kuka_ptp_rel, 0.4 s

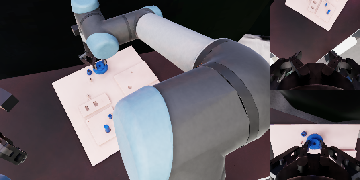R joints -168 -52 80 -118 -90 -7, 668 23 72, 0 0 -100, 31 -95 0, 31. L joints -204 -116 117 -89 -91 19, 328 248 289, -3 0 -100, -68 -74 2, 85. Camera 154 2 753, 47 -11 -88, -23 -97 0

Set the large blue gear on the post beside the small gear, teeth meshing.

R: PTP_REL {A1 1.46, A2 -0.70, A3 0.80, A4 -0.09, A5 0.00, A6 1.47}
R: GRIP(0.0)
